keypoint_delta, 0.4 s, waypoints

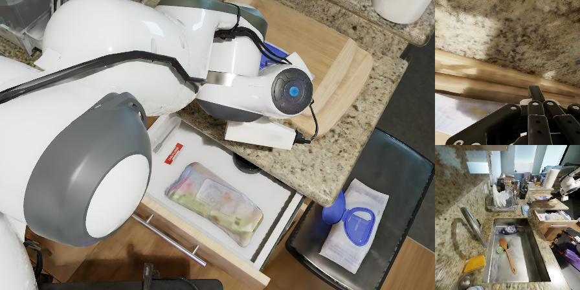R 129 773 560, -7 81 58, -99 -13 8, 0. Camera 846, 7 88 48, 100 -8 0

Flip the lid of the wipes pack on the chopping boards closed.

R522451550513499503504499504
